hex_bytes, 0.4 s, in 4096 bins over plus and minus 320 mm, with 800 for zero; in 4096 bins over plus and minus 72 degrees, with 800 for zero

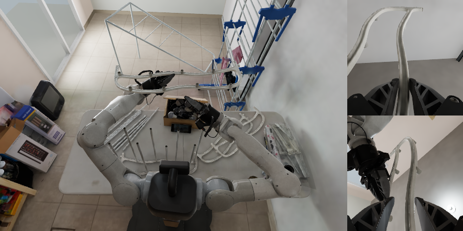R 74 651 538, -82 -37 43, 1 -76 -65, 31. L -1 616 653, 81 -59 4, -4 0 100, 14. Camera 1379, 1 83 56, 100 -1 0

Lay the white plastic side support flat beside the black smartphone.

8578608179107FA9719DE7F07D07C1804809803FFF
